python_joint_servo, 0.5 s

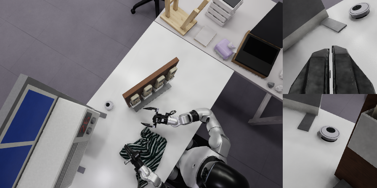R joints -27 -44 33 -23 47 30 -24, 383 -75 164, 92 35 -18, 39 -90 21, 78. L joints -10 21 -9 -24 2 37 -15, 378 119 144, 93 -31 -20, -37 -85 -38, 0. Camera 352 8 1089, 12 -19 -97, -85 -53 0
right.servo_j([-0.475, -0.773, 0.581, -0.398, 0.823, 0.523, -0.418])
right.gripper.move(0.078)
left.servo_j([-0.176, 0.373, -0.160, -0.424, 0.039, 0.652, -0.269])
left.gripper.move(0.000)

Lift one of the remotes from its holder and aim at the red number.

right.servo_j([-0.498, -0.821, 0.616, -0.384, 0.867, 0.480, -0.452])
